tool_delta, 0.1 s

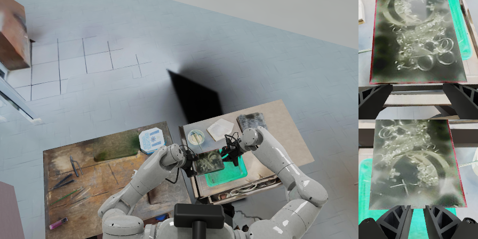R 253 1162 406, -46 88 -10, -20 0 98, 12. L 98 1168 365, 49 87 9, 21 -1 -98, 79. Camera 1241, 2 88 48, 100 -2 0

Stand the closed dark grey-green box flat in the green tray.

R493496495500502500499 L521506506500502501499
